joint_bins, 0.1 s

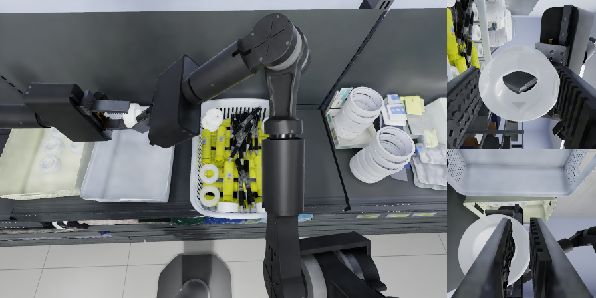R joints -66 99 89 -97 45 109 115, 489 -28 204, 0 77 -64, -100 0 0, 12. L joints -105 -98 112 -91 -81 69 -20, 508 2 206, 0 -100 0, 1 0 100, 48. Camera 256 -177 554, 45 -3 -89, -3 -100 2

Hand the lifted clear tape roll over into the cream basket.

128 127 129 128 130 128 125 0 128 128 128 128 128 128 127 128
